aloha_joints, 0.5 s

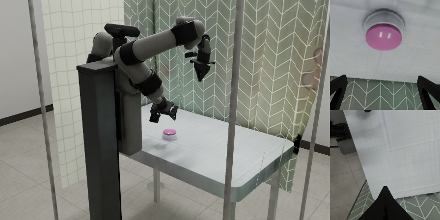R joints -125 71 -98 -119 42 46 -71, 299 -191 374, -1 14 -99, 97 -24 -4, 0. L joints -66 43 -102 -132 -74 22 -75, 320 23 131, 51 8 -86, -18 98 -1, 89. Camera -1063 -1126 824, 72 60 -34, 64 -77 0
[-1.153, 0.745, -1.785, -2.304, -1.283, 0.389, -1.316, 0.99, -2.178, 1.232, -1.717, -2.076, 0.735, 0.809, -1.243, 0.00]

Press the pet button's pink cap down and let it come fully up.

[-1.166, 0.747, -1.786, -2.306, -1.291, 0.398, -1.325, 1.00, -2.178, 1.232, -1.717, -2.076, 0.735, 0.809, -1.243, 0.00]
